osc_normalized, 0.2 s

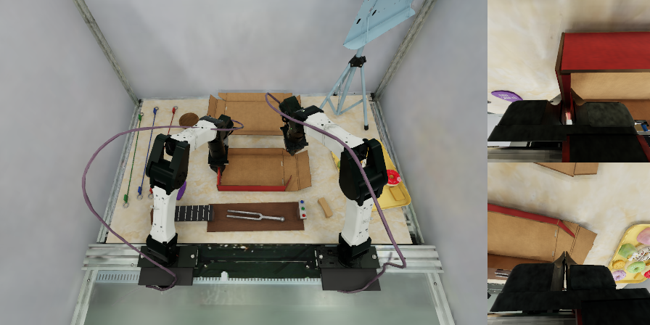R 377 -144 97, 29 3 -96, 18 -98 2, 0. L 329 144 18, -6 -1 -100, -2 -100 1, 8. Camera -162 0 960, 50 4 -87, 1 -100 -4

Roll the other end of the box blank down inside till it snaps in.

[0.046, 0.001, -0.003, 0.000, -0.004, 0.003, 1.00, 0.000, 0.000, 0.000, 0.000, 0.000, 0.000, 1.00]
